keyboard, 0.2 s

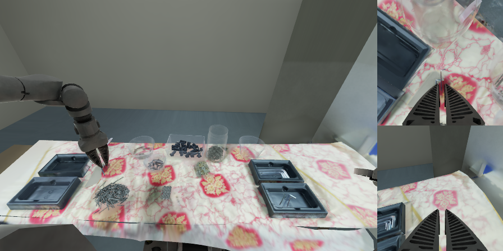R 594 420 352, 28 65 71, 93 0 -36, 12. L -393 531 493, 0 100 -1, 78 0 63, 13. Base. Camera 557, 0 54 84, 100 0 0

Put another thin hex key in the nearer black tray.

L> d1 f2 w3 i1
